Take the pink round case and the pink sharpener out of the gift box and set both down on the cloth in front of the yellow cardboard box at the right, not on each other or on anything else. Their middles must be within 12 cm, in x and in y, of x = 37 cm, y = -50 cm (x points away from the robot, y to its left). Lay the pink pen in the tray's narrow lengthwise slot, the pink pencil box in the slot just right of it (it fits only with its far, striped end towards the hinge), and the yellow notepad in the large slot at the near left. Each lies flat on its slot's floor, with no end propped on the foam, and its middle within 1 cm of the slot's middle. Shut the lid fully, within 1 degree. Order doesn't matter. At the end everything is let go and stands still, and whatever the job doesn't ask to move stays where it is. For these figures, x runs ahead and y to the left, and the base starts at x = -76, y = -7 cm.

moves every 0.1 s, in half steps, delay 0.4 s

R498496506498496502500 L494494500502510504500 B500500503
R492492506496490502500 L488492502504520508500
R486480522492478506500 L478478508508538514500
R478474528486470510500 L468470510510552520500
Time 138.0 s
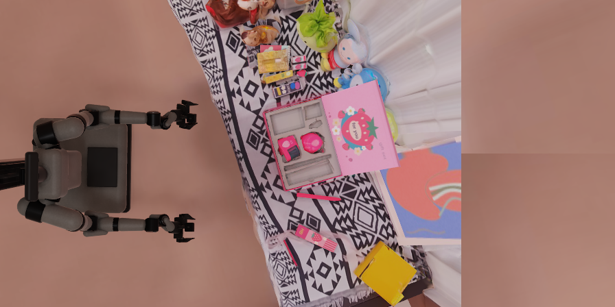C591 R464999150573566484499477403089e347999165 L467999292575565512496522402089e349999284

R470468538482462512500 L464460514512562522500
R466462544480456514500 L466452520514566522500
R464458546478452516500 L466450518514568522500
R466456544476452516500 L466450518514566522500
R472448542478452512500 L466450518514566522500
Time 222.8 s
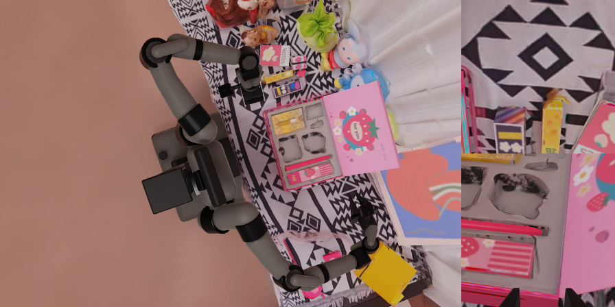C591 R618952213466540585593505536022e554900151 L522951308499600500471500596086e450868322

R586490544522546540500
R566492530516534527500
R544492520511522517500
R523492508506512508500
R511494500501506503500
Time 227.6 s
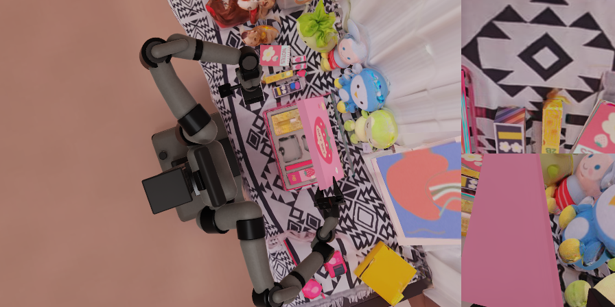C591 R590943227492525596589459519044e536887138 L522951308499600500471500596086e450868322

R451562489499492480500
R455564488498492482500
R467560492498494489500
R477558494498496495500
R486552491
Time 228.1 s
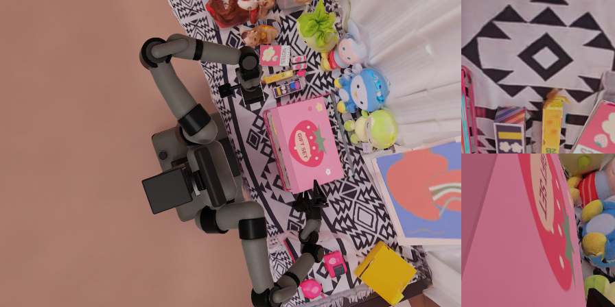C591 R577957223493530595576440525044e536889138 L522951308499600500471500596086e450868322

R492546487498500499500
R498534482497500497500
R500526477
R503520474499498497500
R499516474
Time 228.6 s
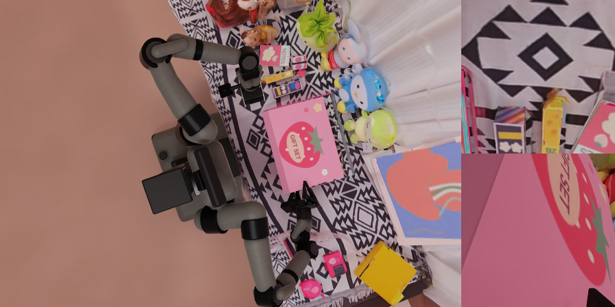C591 R572970220491532594570434529044e538895138 L522951308499600500471500596086e450868322

R498504470
R501496462
R503488444
R505480427
R501462422
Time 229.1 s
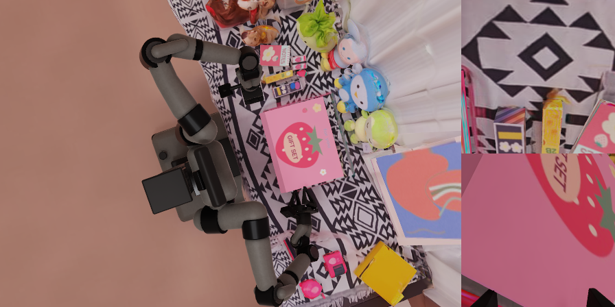C591 R573976214492534594568433530044e538897138 L522951308499600500471500596086e450868322

R494446428
R492448446
R495460462
R495478479
R496490492
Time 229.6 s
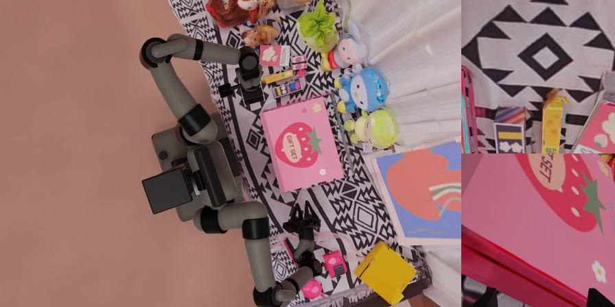C591 R574970200492533594568433530044e537894137 L522951308499600500471500596086e450868322

R496496499
R496496499
R494496498
R496498499
hold
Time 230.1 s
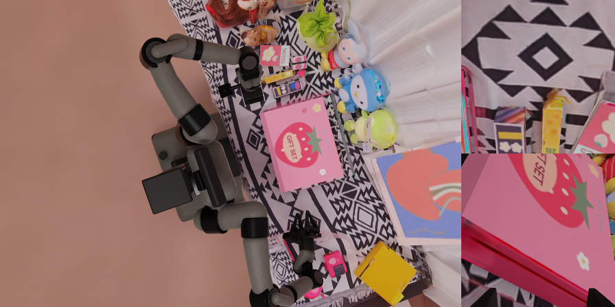C591 R574964194492534594568433530044e534887137 L522951308499600500471500596086e450868322

hold
hold
hold
hold
hold
hold
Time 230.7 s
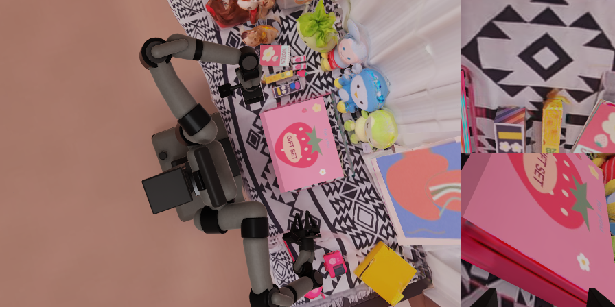C591 R574964193492534594568433530044e534887137 L522951308499600500471500596086e450868322

hold
hold
hold
hold
hold
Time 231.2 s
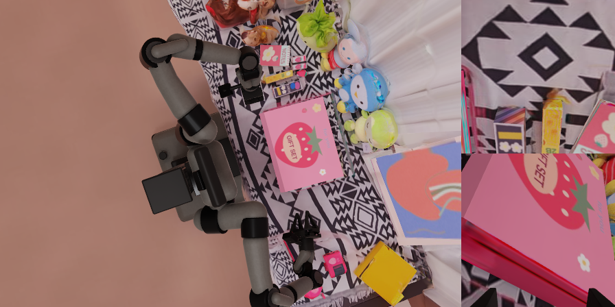C591 R573964193492534594568433530044e534888137 L522951308499600500471500596086e450868322

hold
hold
hold
hold
hold
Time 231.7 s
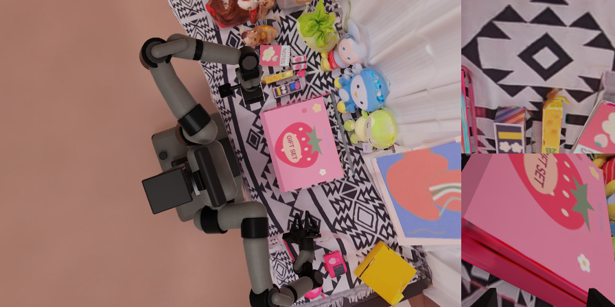C591 R573964193491534594568433530044e534888137 L522951308499600500471500596086e450868322

done
